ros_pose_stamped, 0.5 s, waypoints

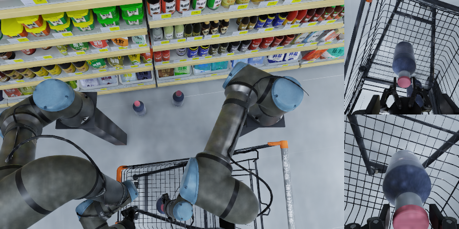R -438 31 -878, -8 24 -97, -95 -31 0, 54. L -470 145 -694, 10 -31 -95, 95 31 0, 79. Camera -261 6 474, 23 -1 -97, -1 -100 1
right_pose: {position: {x: -0.4385, y: 0.0308, z: -0.8775}, orientation: {x: -0.801, y: 0.584, z: 0.104, w: 0.076}}
right_gripper: {position: 0.0544}
left_pose: {position: {x: -0.4702, y: 0.1450, z: -0.6938}, orientation: {x: 0.579, y: 0.798, z: -0.096, w: 0.132}}
left_gripper: {position: 0.0788}

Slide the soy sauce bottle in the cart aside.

right_pose: {position: {x: -0.4338, y: -0.0327, z: -0.8592}, orientation: {x: -0.801, y: 0.584, z: 0.104, w: 0.076}}
right_gripper: {position: 0.0303}
left_pose: {position: {x: -0.4702, y: 0.1448, z: -0.6940}, orientation: {x: 0.580, y: 0.798, z: -0.097, w: 0.133}}
left_gripper: {position: 0.0782}
